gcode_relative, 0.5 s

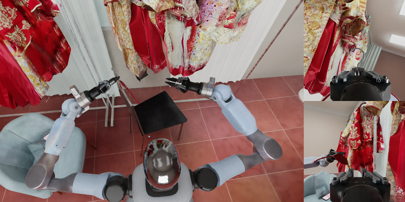R 487 -88 1122, 34 94 7, 94 -35 6, 22. L 506 178 1157, 38 -88 28, -87 -25 42, 7. Camera -161 35 1872, 57 -3 -82, -8 -100 -2

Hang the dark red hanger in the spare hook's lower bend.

T1 G91 G1 X-5.2 Y-23.5 Z8.5 A3.3 B2.5 C-6.9 S22.0
T2 G91 G1 X46.9 Y81.2 Z-11.7 A11.0 B-7.7 C28.5 S0.0
